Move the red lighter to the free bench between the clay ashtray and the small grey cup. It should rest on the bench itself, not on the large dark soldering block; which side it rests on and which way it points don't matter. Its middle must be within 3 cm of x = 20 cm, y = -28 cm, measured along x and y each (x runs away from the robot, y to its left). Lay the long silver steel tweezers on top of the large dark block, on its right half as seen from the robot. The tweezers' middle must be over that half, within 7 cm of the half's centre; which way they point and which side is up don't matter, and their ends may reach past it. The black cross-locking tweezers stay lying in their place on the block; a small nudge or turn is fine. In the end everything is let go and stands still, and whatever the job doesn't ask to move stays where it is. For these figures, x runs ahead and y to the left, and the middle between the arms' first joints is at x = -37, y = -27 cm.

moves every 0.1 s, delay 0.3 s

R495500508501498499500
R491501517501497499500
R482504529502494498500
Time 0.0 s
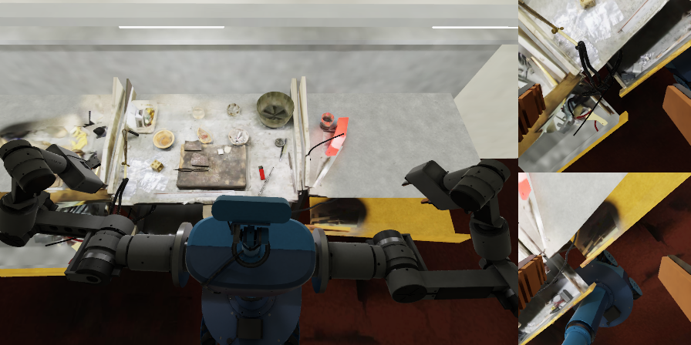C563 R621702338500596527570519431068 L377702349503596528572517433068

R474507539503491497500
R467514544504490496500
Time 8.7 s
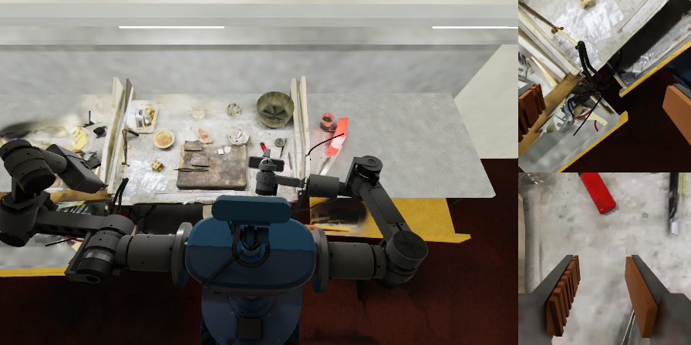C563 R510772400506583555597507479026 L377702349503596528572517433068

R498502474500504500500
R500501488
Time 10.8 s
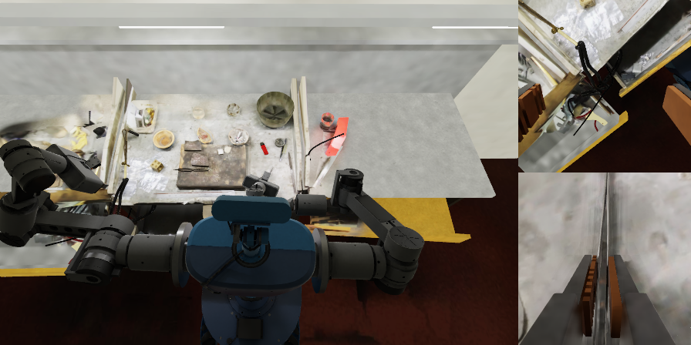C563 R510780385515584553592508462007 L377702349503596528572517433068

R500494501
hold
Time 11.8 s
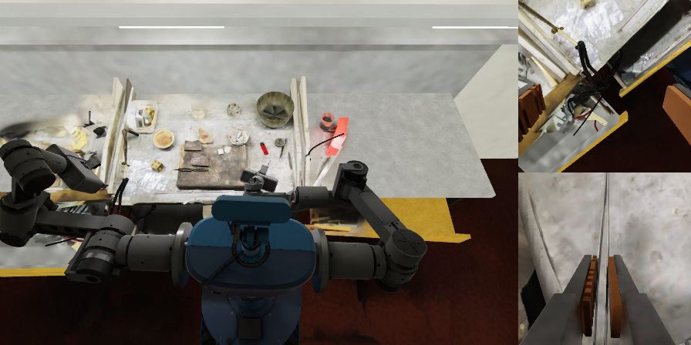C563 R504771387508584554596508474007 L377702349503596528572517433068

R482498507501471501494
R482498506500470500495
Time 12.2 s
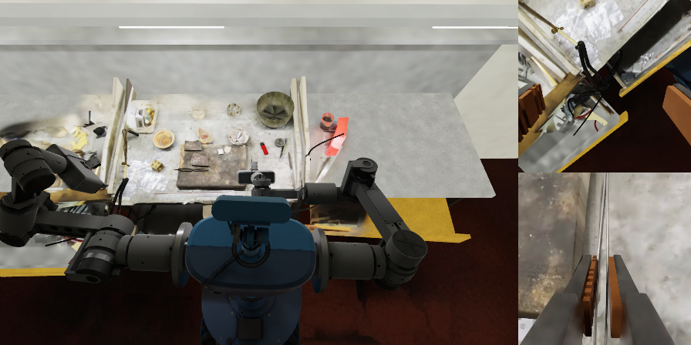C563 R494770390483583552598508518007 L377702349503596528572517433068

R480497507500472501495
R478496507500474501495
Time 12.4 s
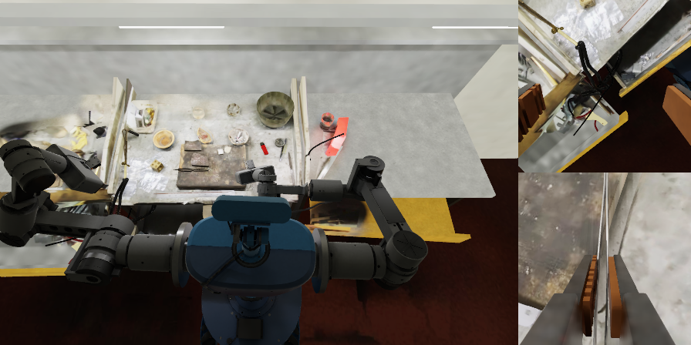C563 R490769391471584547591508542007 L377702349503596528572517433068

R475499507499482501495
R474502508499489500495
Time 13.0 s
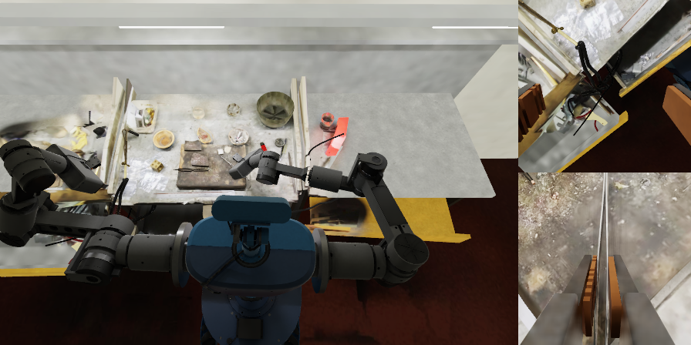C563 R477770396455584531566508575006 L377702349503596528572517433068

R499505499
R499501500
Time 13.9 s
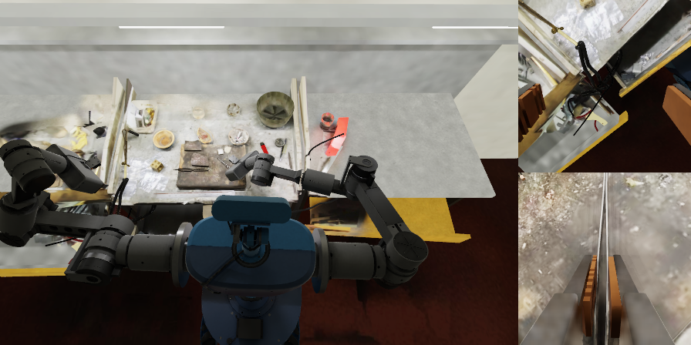C563 R474775397455584531566508575017 L377702349503596528572517433068

hold
hold
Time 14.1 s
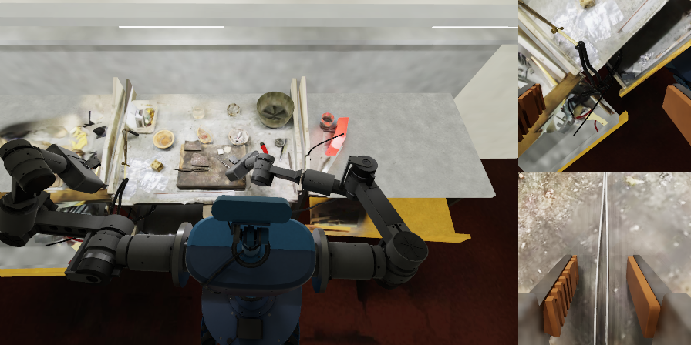C563 R474775397455584531566508575029 L377702349503596528572517433068

R501490499
R502481498
R508468496
R514458495
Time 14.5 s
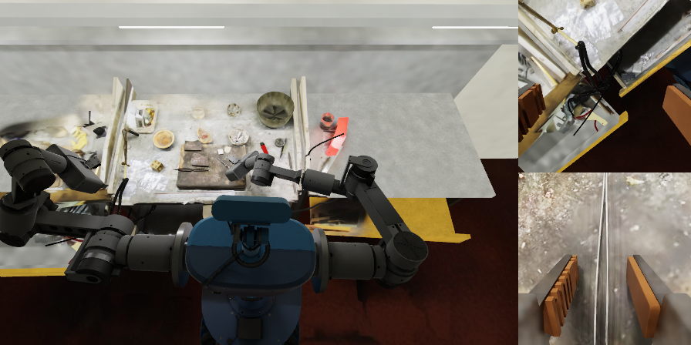C563 R474774396454584530565508575029 L377702349503596528572517433068

R521456495
R527458493
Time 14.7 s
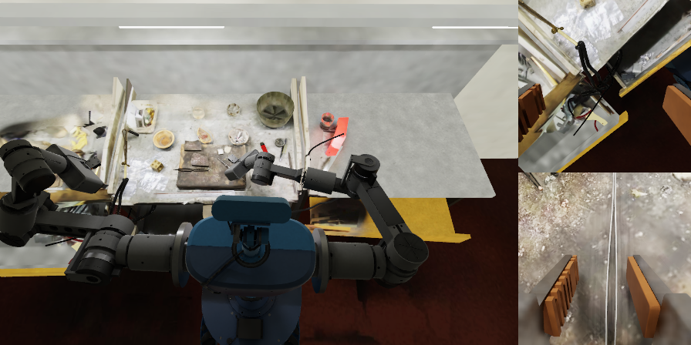C563 R474768395454583530565509575029 L377702349503596528572517433068

R521469494
R515481498
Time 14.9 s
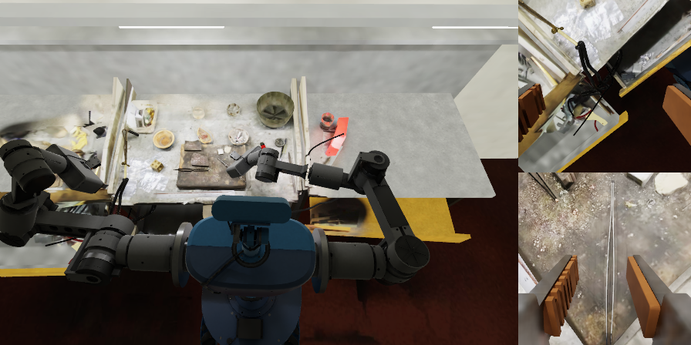C563 R478758393454583530565509575029 L377702349503596528572517433068

R508491499
R503497501
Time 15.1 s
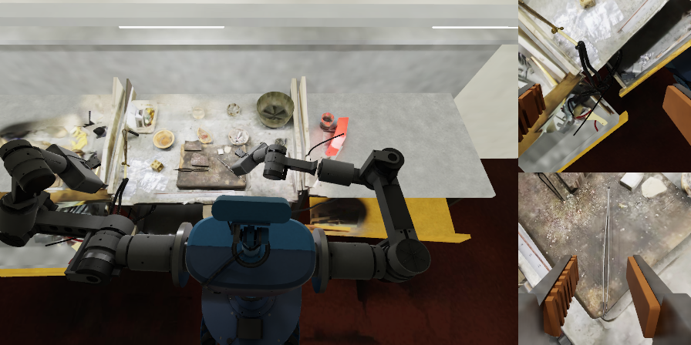C563 R483751392454583531565508575029 L377702349503596528572517433068

hold
hold
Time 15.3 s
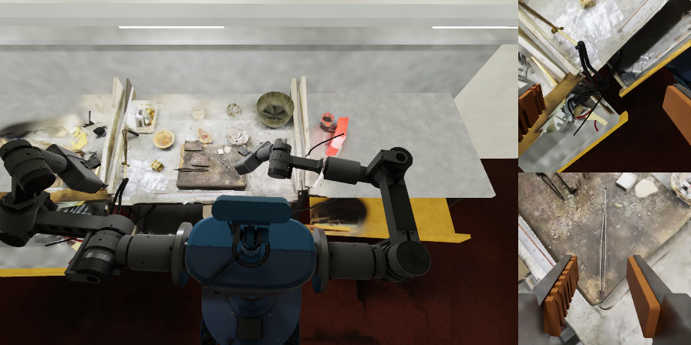C563 R485749391454583531565508575029 L377702349503596528572517433068

hold
hold
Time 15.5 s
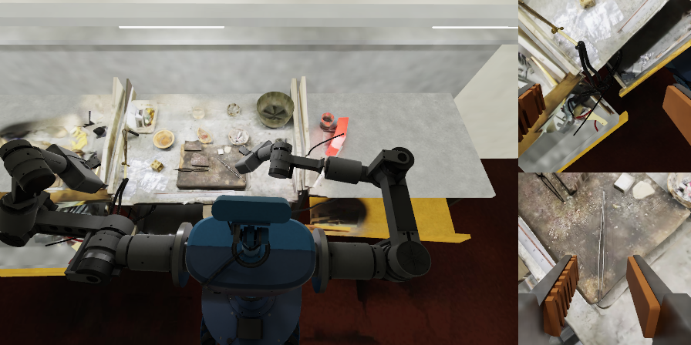C563 R485749391454583531565508575029 L377702349503596528572517433068

hold
hold
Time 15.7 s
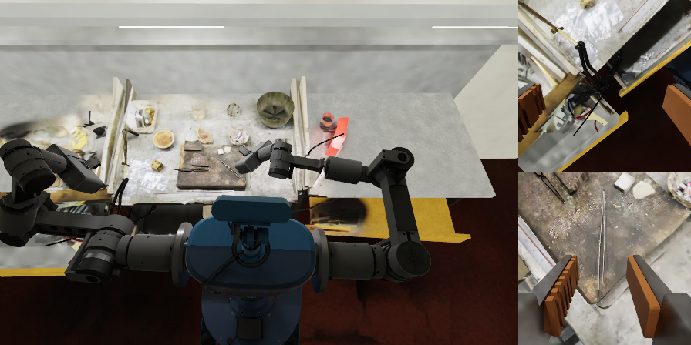C563 R485749391454583531565508575029 L377702349503596528572517433068

hold
hold
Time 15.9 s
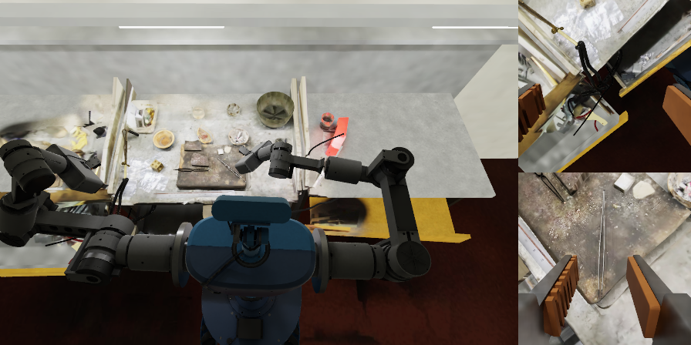C563 R485749391454583531565508575029 L377702349503596528572517433068

hold
hold
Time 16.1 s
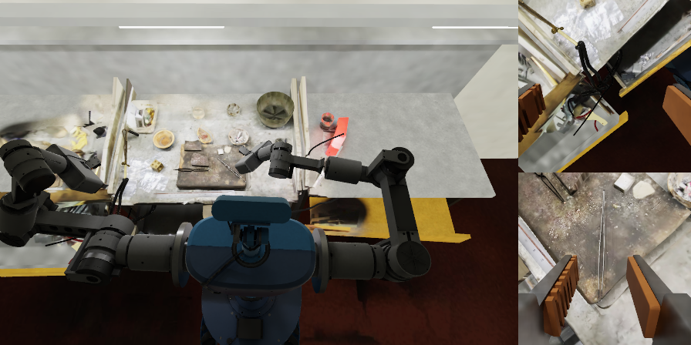C563 R485749391454583531565508575029 L377702349503596528572517433068

hold
hold
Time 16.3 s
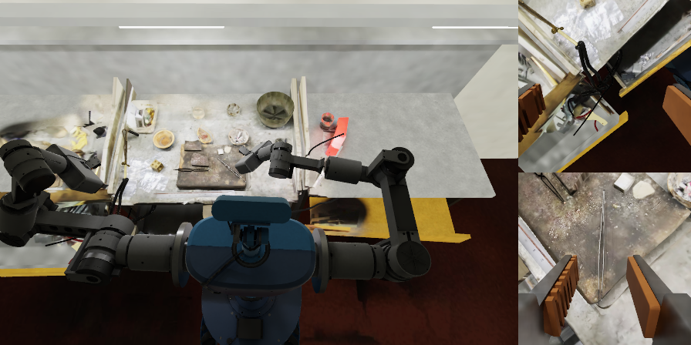C563 R485749391454583531565508575029 L377702349503596528572517433068

done
